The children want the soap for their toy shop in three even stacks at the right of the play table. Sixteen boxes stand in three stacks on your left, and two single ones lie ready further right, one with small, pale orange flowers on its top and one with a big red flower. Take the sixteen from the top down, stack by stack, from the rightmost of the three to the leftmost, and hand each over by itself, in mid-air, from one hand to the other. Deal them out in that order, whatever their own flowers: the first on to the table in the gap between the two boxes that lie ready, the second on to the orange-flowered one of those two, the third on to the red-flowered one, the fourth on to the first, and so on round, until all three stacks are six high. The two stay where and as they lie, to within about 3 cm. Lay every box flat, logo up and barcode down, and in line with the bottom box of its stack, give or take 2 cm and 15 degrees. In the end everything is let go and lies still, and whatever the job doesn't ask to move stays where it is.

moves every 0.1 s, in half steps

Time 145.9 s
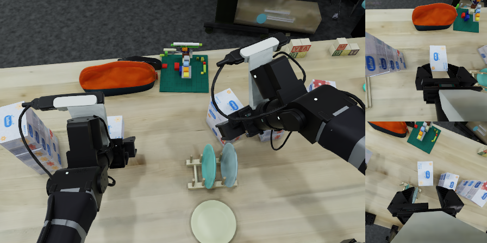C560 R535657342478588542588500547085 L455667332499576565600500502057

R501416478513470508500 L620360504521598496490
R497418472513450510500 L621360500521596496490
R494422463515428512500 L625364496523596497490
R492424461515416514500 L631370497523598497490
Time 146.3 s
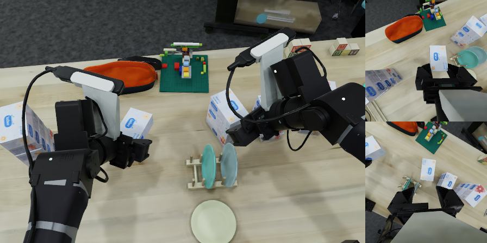C560 R537651336468587537578501563085 L470653329529577558591496460057

R485426454516408516500 L638386492519600494490
R479426451518404518500 L642396488519598494490
R467428452518402520500 L640404490521598492490
R457430455520400522500 L638410488521596492490
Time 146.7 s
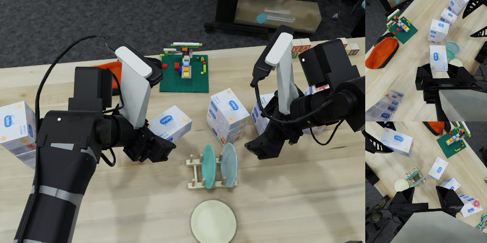C560 R537644327452585520545505589085 L490643326552578535563493423057

R447446472517400524500 L624426492519594490490
R448462482515404524500 L609438494519594490490
R456468495515420524500 L582448501521578488490
R466468500516436522500 L564454505524562487490
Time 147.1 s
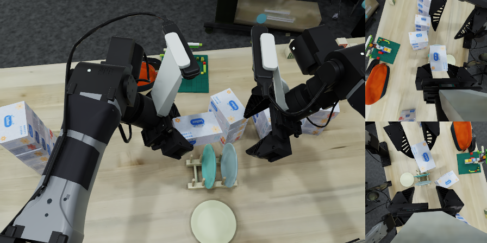C560 R532642323443582496504507600085 L504640325561578510527491404057

R475466503516460520500 L544454503522540484490
R483468506514476518500 L534456502520526484490
R488472503510486515500 L528458501516516486490
R492474503507492513500 L526460501512512485490
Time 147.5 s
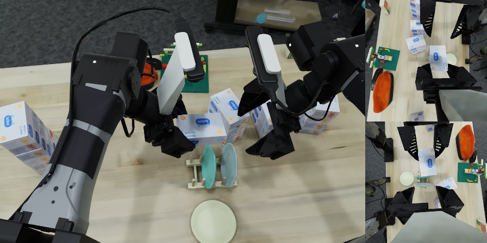C560 R530641323441580493492502600085 L506639325563577507516495401057

R492476503505494511500 L526462501510510487490
R494476503503496510500 L526464501508508487490
R494482503501498508500 L522470499505506489490
R496490502499498506500 L514482498503504490490
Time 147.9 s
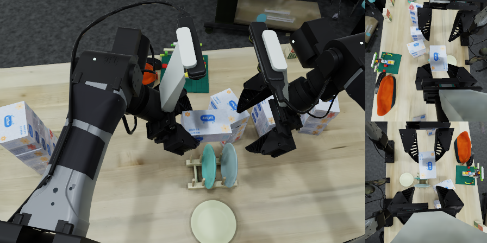C560 R529638324438578494490500600085 L508635326566574507513498401057

R498496500 L506490499
L502494500
hold
hold
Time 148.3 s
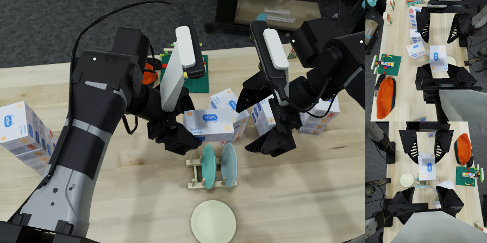C560 R529638324437577493489501599085 L509634325568573506512498401057

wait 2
R488502503
R477504505500498498500
R455506505498496496500
R437506503498496496500
R437506501
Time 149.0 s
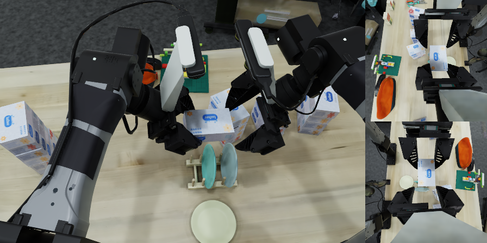C560 R522638324437577490485501599085 L509634325568573506512498401057

R450504500
R466502502499506494500
R475502503499506494500
R487504505500506496494
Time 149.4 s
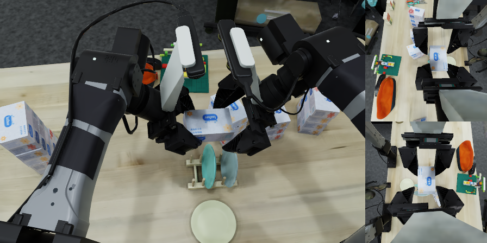C560 R516638324437577489485502599083 L509634325568573506512498401057

R493506505500504496494
R496506504500504496490
R498506504500504496493
R498506502500502496467
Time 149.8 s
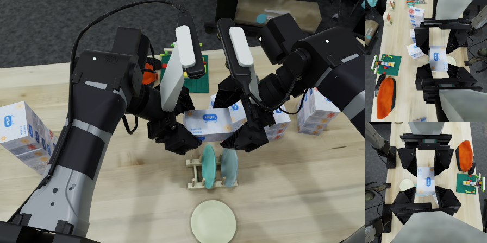C560 R516638324437577490486502599066 L509634325568573506512498401057

R498506502500502496470
R498504500500502496483
R498504500500502496484
R498504500500502496485 L500500500500500502525
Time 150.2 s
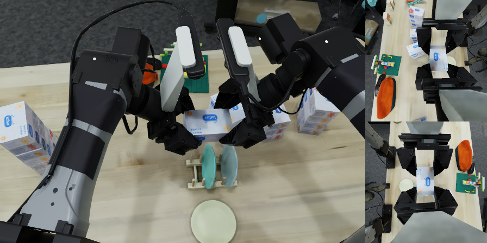C560 R516638324438578491487502599057 L509634325568573507512498401061

R498504500500500496486 L500500500500500500525
L500500500500498500515
L500504498
R508492501 L483500492
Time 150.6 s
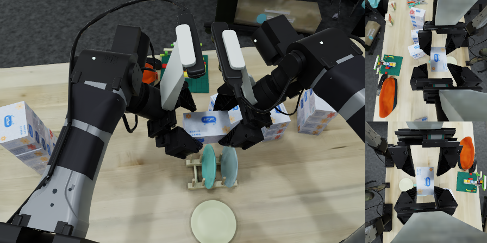C560 R516640324440580491487502599057 L509634326568573508512500401080

R514494502 L465494488
R530494505502502504490 L426486481498486500500
R545496509502506504490 L389472481504476498500
R557500513502522502490 L364468474506454497500
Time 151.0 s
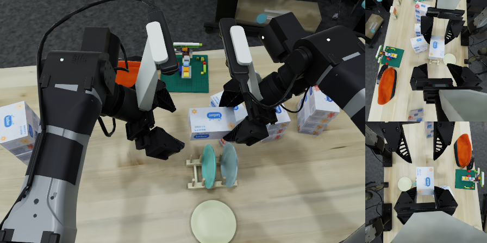C560 R520640327440580493492502600057 L496631325567573515524499403080

R561504509500538502490 L359478468504440496500
R561500513502554500490 L357492468501430494500
R563498515498566498490 L356500474497424492500
R562506519494574495490 L356508478493422491500
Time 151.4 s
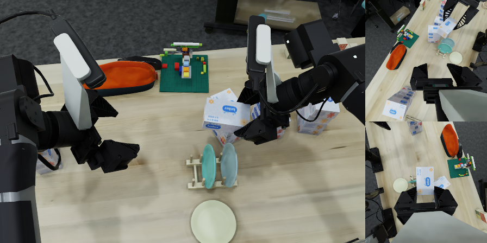C560 R528641332441580512517498598057 L469626321555571545559504420080

R564518523491580495490 L357510480493422489500
R567526528489584495490 L355514481495420489500
R569530532489586495490 L353518481495420487500
R569530534491586495490 L355522483495420487500
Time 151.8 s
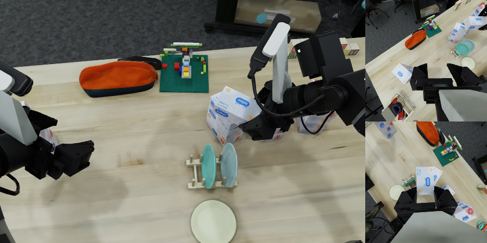C560 R535644338451581531553500585057 L442624319531567567588506453080

R571530534491586495490 L355528485496418485500
R569530532493586495490 L356540490494416485500
R569528532493586495490 L358548492494412483500
R564524525495586493490 L381558499492410483500
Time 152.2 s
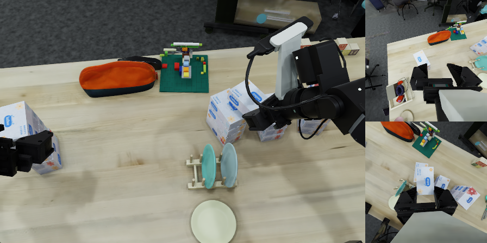C560 R543649345469584544583502556057 L418625320501562578599507493080

R558518521497586494490 L401566501492408481500
R549516516499572494490 L434564497490420481500
R545516513499560494490 L458562495490432483500
R537514510501540494490 L473550489489452487500
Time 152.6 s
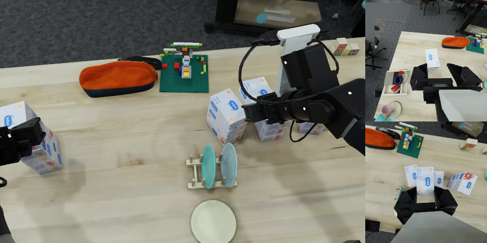C560 R548650347484585550596502527057 L409630323479562575597502526080

R528512505501526494490 L480540484491468491500
R522508502501514494490 L482530482493478495500
R518508500501508494490 L490528485492486497500
R516508500501506494490 L493526487492490497500
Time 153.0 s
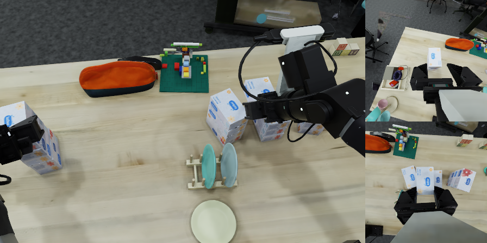C560 R549651347487585551598502521057 L407631322474564572594500534080

R516508500501506494490 L495526487494492499500
R514508500501504494490 L497522490494494499500
R510508499 L499514494
R506504499 L498504498
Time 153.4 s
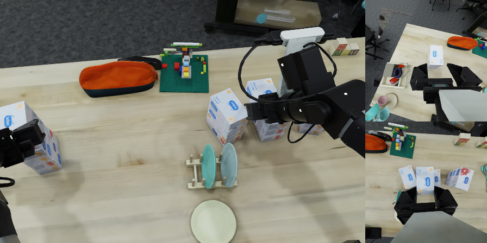C560 R551652347491586551598500519057 L406634320472566570593500537080

hold
hold
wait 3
R519502508 L501514508500504498500
R538506516 L500526516502508498500
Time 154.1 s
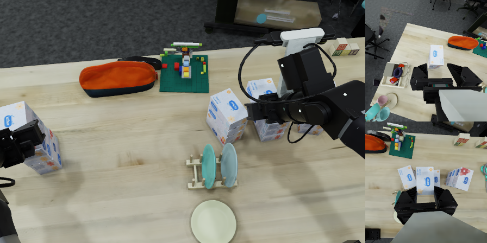C560 R552653348492585551598499518057 L406635321471566570593501538080

R556528520 L497544528502508498500
R566546524 L498558536500510496500
R543560511498490502490 L500562534498508496500
R520560502498488502490 L501558530497506494500
